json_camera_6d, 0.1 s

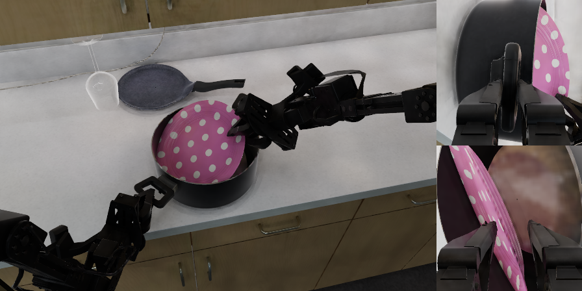R 39 -18 787, -62 18 76, 73 49 48, 27. L -138 102 728, 22 -56 80, 13 -80 -59, 13. Camera 709, 0 -66 -75
{"right": {"position": [0.039, -0.018, 0.787], "rotation": [0.290, -0.853, 0.433, 0.728, 0.491, 0.479], "gripper": 0.027}, "left": {"position": [-0.138, 0.102, 0.728], "rotation": [-0.967, -0.232, 0.101, 0.129, -0.795, -0.592], "gripper": 0.013}}

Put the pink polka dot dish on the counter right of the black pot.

{"right": {"position": [0.044, -0.029, 0.789], "rotation": [0.300, -0.820, 0.488, 0.697, 0.538, 0.475], "gripper": 0.028}, "left": {"position": [-0.131, 0.070, 0.710], "rotation": [-0.963, -0.258, 0.075, 0.172, -0.808, -0.563], "gripper": 0.000}}
